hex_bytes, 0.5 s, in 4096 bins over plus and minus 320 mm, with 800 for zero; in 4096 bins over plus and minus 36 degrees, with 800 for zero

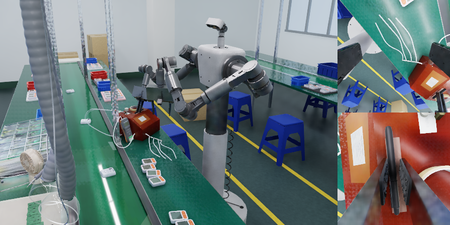R -222 776 2173, -24 91 -34, -82 0 58, 14. L -43 647 1772, 3 99 14, -98 0 21, 93. Camera 949, 0 34 94, 100 0 0

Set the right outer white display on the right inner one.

8357FA7808047FF7FCBA4800800800800800800000
